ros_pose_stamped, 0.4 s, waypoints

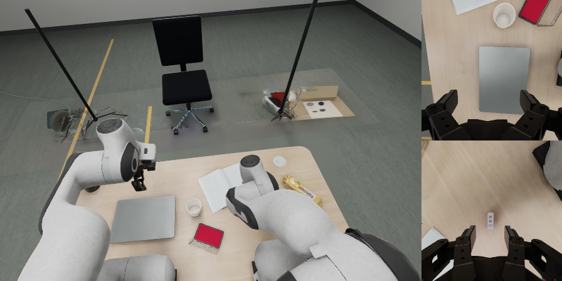R 257 -222 135, -13 -22 -97, -86 51 0, 41. L 339 250 330, 5 -2 -100, -100 -2 -5, 85. Camera -103 5 1082, 63 -3 -78, -8 -100 -2
right_pose: {position: {x: 0.2570, y: -0.2224, z: 0.1352}, orientation: {x: 0.491, y: -0.862, z: 0.062, w: 0.113}}
right_gripper: {position: 0.0412}
left_pose: {position: {x: 0.3394, y: 0.2503, z: 0.3296}, orientation: {x: -0.713, y: 0.700, z: -0.026, w: 0.010}}
left_gripper: {position: 0.0850}

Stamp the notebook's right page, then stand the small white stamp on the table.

right_pose: {position: {x: 0.2570, y: -0.2237, z: 0.1362}, orientation: {x: 0.490, y: -0.862, z: 0.065, w: 0.112}}
